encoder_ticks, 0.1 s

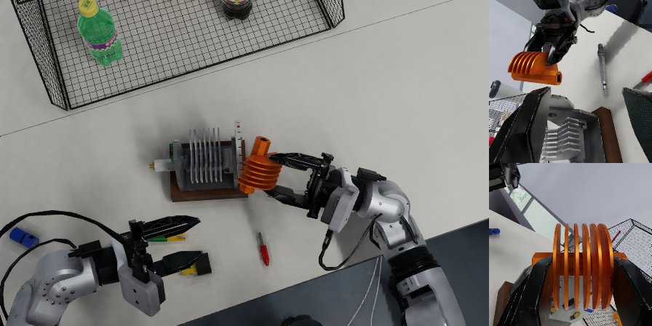R joints -31 -32 16 20 26 -46 51, 310 -53 172, 33 91 26, 68 -42 61, 38. L joints -24 68 -21 -5 -20 -43 -44, 242 65 158, 17 -96 -22, -58 9 -81, 55. Camera 87 22 917, 31 -5 -95, -17 -99 0
1693,1686,2233,2271,2345,1523,2623,38,1771,2827,1808,1986,1819,1554,1546,55

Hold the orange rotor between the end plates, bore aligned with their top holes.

1669,1704,2273,2318,2264,1383,2710,0,1770,2824,1804,1983,1819,1556,1549,55
